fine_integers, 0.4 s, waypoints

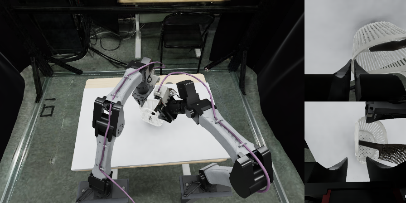R 280 -40 194, 36 71 -60, 90 -44 2, 41. L 374 47 133, 9 -13 -99, -59 -80 5, 5. Camera -151 28 923, 56 -4 -83, -6 -100 1
27977,-4009,19390,-20818,-13211,-10544,4073,37449,4701,13335,28933,-9426,1878,470

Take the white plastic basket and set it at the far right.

28792,-2069,16290,-21192,-12851,-10064,3990,37449,4704,13336,28922,-9445,1876,0
